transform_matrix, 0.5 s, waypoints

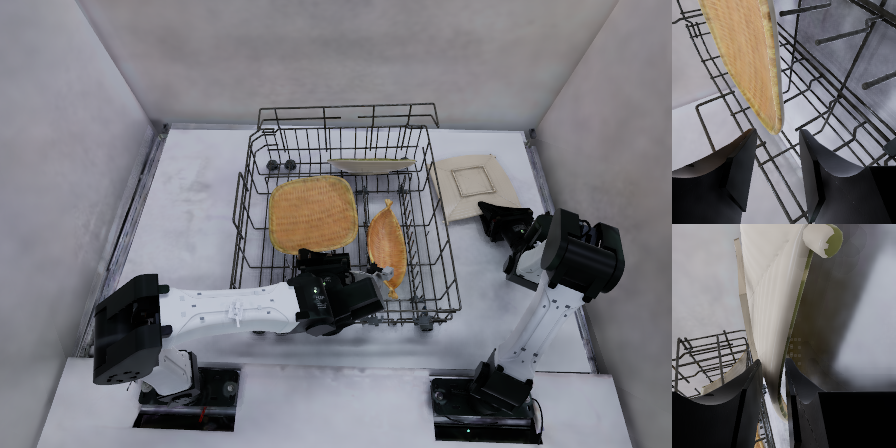R 459 -383 32, 95 16 -28, -27 -7 -96, 17. L 237 62 160, 85 9 -52, -51 -10 -85, 36. Camera -89 -16 873, 50 3 -86, 3 -100 -1
right matrix: 0.170 -0.269 0.948 0.459 -0.985 -0.075 0.155 -0.383 0.029 -0.960 -0.278 0.032; gripper: 0.017
left matrix: 0.128 -0.514 0.848 0.237 -0.991 -0.096 0.091 0.062 0.035 -0.853 -0.522 0.160; gripper: 0.036

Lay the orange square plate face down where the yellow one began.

right matrix: 0.144 -0.339 0.930 0.454 -0.989 -0.031 0.142 -0.384 -0.019 -0.940 -0.339 0.017; gripper: 0.000
left matrix: 0.129 -0.514 0.848 0.237 -0.991 -0.097 0.092 0.062 0.035 -0.852 -0.522 0.160
